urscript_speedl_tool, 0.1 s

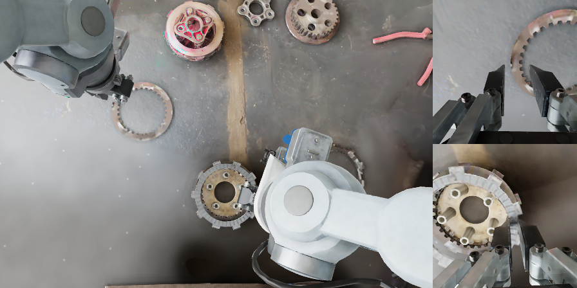R 130 648 -14, 0 100 0, 95 0 -31, 9. L -117 664 167, 0 100 0, 97 0 -25, 25. Camera 699, 10 99 13, 100 -10 0

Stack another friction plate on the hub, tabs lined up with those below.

speedl(in_tool([0.007, 0.008, 0.026, 0.00, 0.00, 0.00]), a=5) # right
rq_move(255) # right
speedl(in_tool([0.002, 0.004, 0.041, 0.00, 0.00, 0.00]), a=5) # left
rq_move(191) # left
